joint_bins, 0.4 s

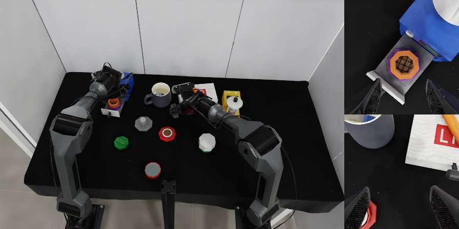R joints 37 106 -80 -19 38 30, 401 -51 101, 52 18 -84, 32 -95 0, 73. L joints -15 111 -94 17 61 -49, 454 250 95, 31 18 -93, 48 -88 -1, 55. Camera -243 -19 961, 58 1 -81, 2 -100 0

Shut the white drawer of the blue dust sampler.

128 128 128 128 128 128 190 138 98 178 117 83 187 91
